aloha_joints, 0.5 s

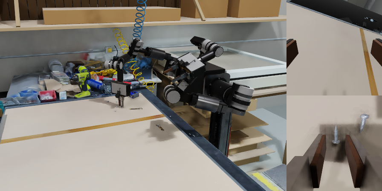R joints 17 92 -16 -51 113 88 14, 556 -152 21, 0 0 -100, 60 -80 0, 19. L joints -16 109 -89 -113 29 148 -5, 462 442 388, 93 1 -36, 12 -95 30, 74. Camera 1035 1612 757, -32 -88 -34, -94 35 0
[-0.278, 1.898, -1.552, -1.974, 0.510, 2.589, -0.095, 1.00, 0.294, 1.614, -0.272, -0.890, 1.981, 1.542, 0.240, 0.25]

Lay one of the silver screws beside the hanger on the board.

[-0.278, 1.898, -1.552, -1.974, 0.510, 2.589, -0.095, 1.00, 0.282, 1.615, -0.277, -0.893, 1.975, 1.530, 0.243, 0.26]
